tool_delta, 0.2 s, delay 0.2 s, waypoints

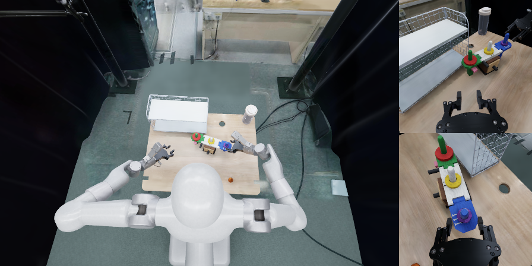R 193 1261 433, -59 71 40, 55 -1 83, 53. L -188 1199 386, 64 47 60, 68 0 -73, 31. Camera 1415, -1 92 38, 100 1 0

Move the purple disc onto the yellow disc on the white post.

R497499509501499499499 L500500500500501501501
